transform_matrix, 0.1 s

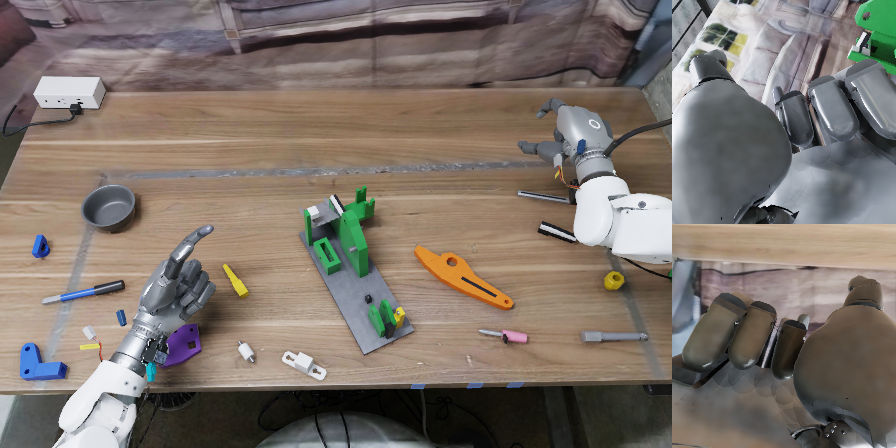R 732 -362 161, 60 22 -77, -72 57 -40, 56, tips -49 -129 237, -47 -197 238, -14 -141 137, 7 -140 130, 21 -146 122. L 473 223 199, 25 -75 61, 79 -21 -57, 60, tips -67 136 221, -67 208 221, -25 149 131, -6 151 126, 10 156 118. Camera 37 28 877, 57 -1 -82, -3 -100 0
right matrix: -0.349 -0.718 0.602 0.732 -0.792 0.570 0.221 -0.362 -0.501 -0.400 -0.767 0.161; gripper: 0.056; thumb: -0.049 -0.129 0.237; index: -0.047 -0.197 0.238; middle: -0.014 -0.141 0.137; ring: 0.007 -0.140 0.130; little: 0.021 -0.146 0.122
left matrix: -0.555 0.794 0.250 0.473 -0.631 -0.205 -0.748 0.223 -0.543 -0.573 0.615 0.199; gripper: 0.060; thumb: -0.067 0.136 0.221; index: -0.067 0.208 0.221; middle: -0.025 0.149 0.131; ring: -0.006 0.151 0.126; little: 0.010 0.156 0.118

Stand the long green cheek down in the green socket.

right matrix: -0.309 -0.745 0.591 0.714 -0.853 0.492 0.174 -0.397 -0.421 -0.450 -0.788 0.156; gripper: 0.058; thumb: -0.048 -0.130 0.237
left matrix: -0.555 0.794 0.249 0.473 -0.629 -0.205 -0.750 0.223 -0.544 -0.572 0.613 0.199; gripper: 0.063
